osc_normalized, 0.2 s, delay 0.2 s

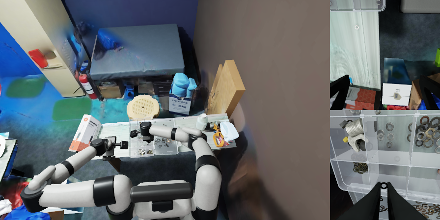R 398 73 74, -19 1 -98, 98 0 -19, 9. L 312 284 159, 2 0 -100, -100 0 -2, 89. Camera -87 -8 1194, 54 -3 -84, -8 -100 -1

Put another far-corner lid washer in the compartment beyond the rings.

[-0.006, -0.005, -0.082, -0.002, 0.006, 0.002, 0.93, 0.000, 0.000, 0.000, 0.000, 0.000, 0.000, -0.98]
